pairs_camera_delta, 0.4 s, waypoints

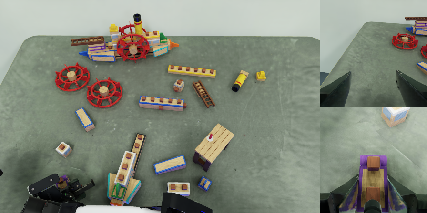R -279 238 689, -34 -9 93, 87 -42 28, 31. L -436 112 556, -19 -57 80, 98 -17 11, 59. Camera 715, 0 -57 -82

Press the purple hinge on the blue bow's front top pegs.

R: position x=+17 y=-34 z=-17 rotation rx=-1.4 ry=+0.9 rz=-3.9 grip=-31 | L: position x=+0 y=+0 z=+0 rotation rx=+0.0 ry=+0.0 rz=-0.1 grip=+1
